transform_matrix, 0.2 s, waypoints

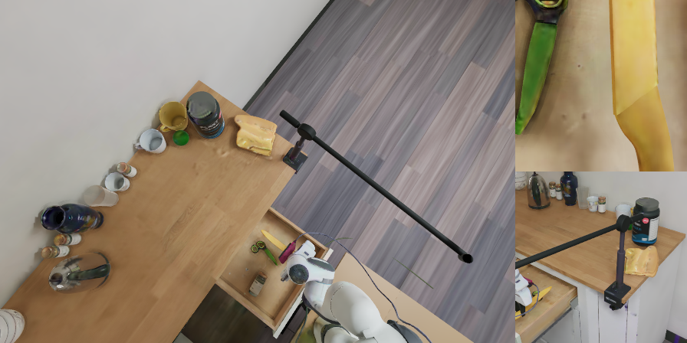R 299 -177 -122, -2 -14 -99, -6 -99 14, 29. Camera 525 -169 1230, 12 -17 -98, -81 -59 0
matrix: 0.998 -0.059 -0.022 0.299 -0.061 -0.989 -0.136 -0.177 -0.014 0.137 -0.990 -0.122; gripper: 0.029

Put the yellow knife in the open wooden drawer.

matrix: 0.998 -0.067 -0.023 0.301 -0.069 -0.988 -0.136 -0.181 -0.013 0.137 -0.990 -0.166; gripper: 0.000
